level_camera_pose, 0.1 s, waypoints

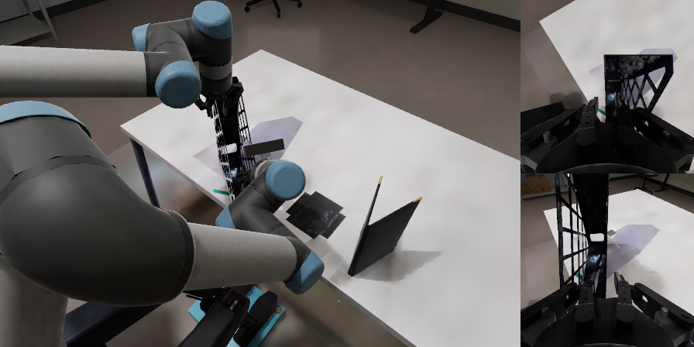R -10 688 657, -21 67 71, 96 0 28, 30. L -113 567 770, -7 96 26, 96 -1 29, 30. Camera 815, 0 73 69, 100 0 0
R498672414479567571596500528030 L472642442493596526596499529030

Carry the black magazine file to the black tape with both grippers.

R497672415479567571596500529000 L471644443491596526596501528000
